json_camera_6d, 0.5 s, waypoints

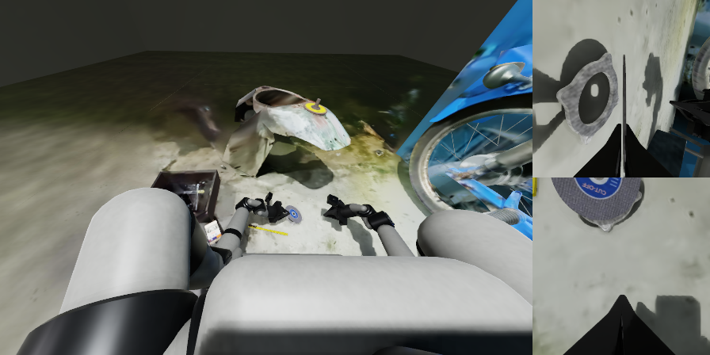R 297 188 742, -61 35 71, 35 -68 64, 0. L 109 183 762, 84 19 51, 49 -68 -55, 2. Base. Camera 739, 1 -68 -73
{"right": {"position": [0.297, 0.188, 0.742], "rotation": [-0.706, -0.645, -0.291, 0.353, -0.678, 0.645], "gripper": 0.000}, "left": {"position": [0.109, 0.183, 0.762], "rotation": [-0.237, -0.712, 0.661, 0.490, -0.675, -0.551], "gripper": 0.002}, "base": [0.000, 0.000, 0.000]}

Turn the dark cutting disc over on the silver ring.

{"right": {"position": [0.297, 0.189, 0.742], "rotation": [-0.706, -0.649, -0.284, 0.357, -0.673, 0.648], "gripper": 0.000}, "left": {"position": [0.111, 0.188, 0.766], "rotation": [-0.239, -0.715, 0.656, 0.498, -0.671, -0.550], "gripper": 0.070}, "base": [0.000, 0.000, 0.000]}
